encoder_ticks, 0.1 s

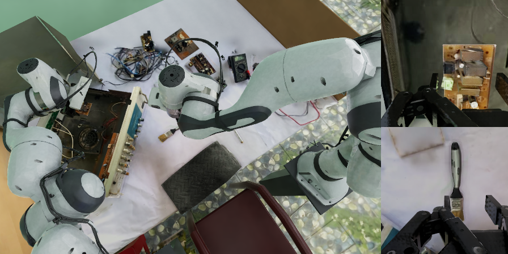R joints 31 21 10 -115 -5 137 -50, 458 13 124, 0 0 -100, -100 -3 0, 50. L joints 9 68 -21 -52 22 117 -59, 786 352 19, -1 -1 -100, -74 68 0, 74. Camera 177 127 972, 26 -16 -95, -53 -85 0
2404,2292,2161,742,1991,3602,1481,50,2147,2822,1803,1459,2293,3377,1376,74

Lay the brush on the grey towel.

2403,2277,2164,733,1989,3592,1468,50,2147,2823,1804,1460,2291,3374,1377,75
